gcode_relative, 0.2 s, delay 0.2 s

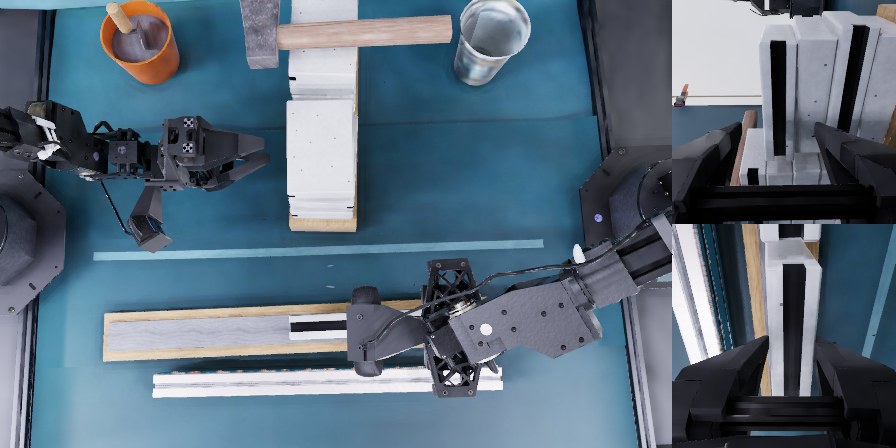R -136 -143 91, 8 -2 -100, 100 -1 8, 30. L 77 78 146, -3 -100 0, 0 0 -100, 55. Camera -156 -11 847, 20 -1 -98, -4 -100 0

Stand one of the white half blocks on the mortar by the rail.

T1 G91 G1 X0.1 Y0.9 Z0.5 A0.0 B0.0 C0.0 S54.4
T2 G91 G1 X0.0 Y0.0 Z0.0 A0.0 B0.0 C0.0 S54.3
